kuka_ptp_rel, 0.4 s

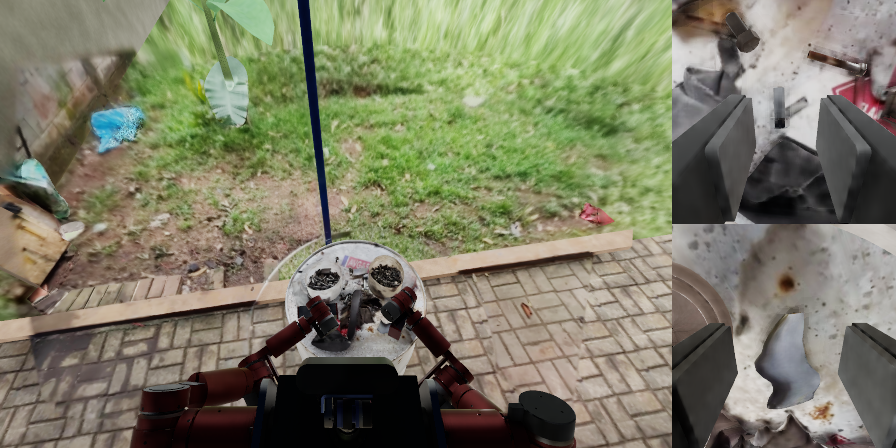R joints 139 -110 55 54 15 -104 -18, 419 -206 60, 0 0 -100, -87 50 0, 51. L joints -113 -117 141 -65 10 92 -60, 459 111 64, 25 0 -97, 9 -100 2, 30. Camera -97 -3 1292, 66 4 -75, 2 -100 -3

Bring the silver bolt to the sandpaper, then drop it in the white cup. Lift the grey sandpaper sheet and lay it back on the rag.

R: PTP_REL {A1 -0.36, A2 0.09, A3 -0.21, A4 -1.01, A5 -0.07, A6 1.42, A7 -0.25}
R: GRIP(51.7)
L: PTP_REL {A1 -1.16, A2 0.54, A3 0.57, A4 2.27, A5 -1.77, A6 -1.44, A7 -0.68}
L: GRIP(30.0)
